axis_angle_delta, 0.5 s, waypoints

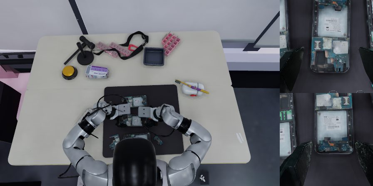R 255 -35 39, 3 57 -82, 100 -7 -2, 57. L 264 54 40, -9 -57 -82, -100 2 9, 75. Camera -1 -19 989, 38 0 -92, -5 -100 -2

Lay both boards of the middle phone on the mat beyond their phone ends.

right position: 0.2 0.1 -2.2; rotation: 0.67 -0.74 0.05 0.6; gripper: 5.8
left position: -0.2 0.0 -2.8; rotation: 0.84 0.08 0.54 0.1; gripper: 7.5
